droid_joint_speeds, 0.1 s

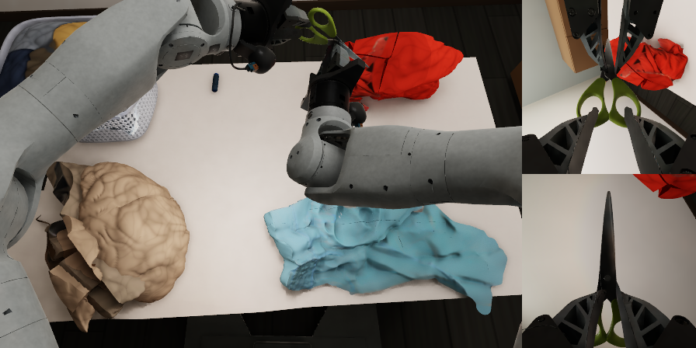R joints 20 -71 -47 -101 -86 -15 76, 625 -100 332, 99 -13 -6, 2 57 -82, 17. L joints -15 -61 19 -68 5 -28 -15, 631 -40 379, 46 -74 -50, 3 57 -82, 32. Camera 153 0 845, 39 6 -92, 2 -100 -6

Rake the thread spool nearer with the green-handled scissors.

[0.00, 0.00, 0.00, 0.00, 0.00, 0.00, 0.00, 1.00, 0.04, -0.08, 0.00, 0.08, 0.01, 0.03, 0.03, 0.62]
